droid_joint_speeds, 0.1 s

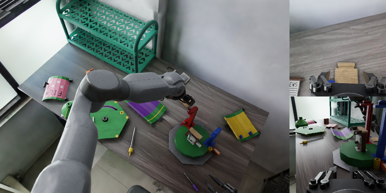R joints -28 28 -60 93 45 27 -15, 380 -53 72, 35 88 -33, 93 -37 1, 30. L joints -13 -60 80 -54 -101 30 -10, 695 204 42, 48 -14 -86, -28 -96 0, 78. Camera 62 53 1073, 43 28 -86, 54 -84 0

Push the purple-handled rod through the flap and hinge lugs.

[0.00, 0.00, 0.00, 0.00, 0.00, 0.00, 0.00, 0.66, 0.07, -0.06, 0.02, 0.12, 0.03, -0.05, 0.07, 0.11]
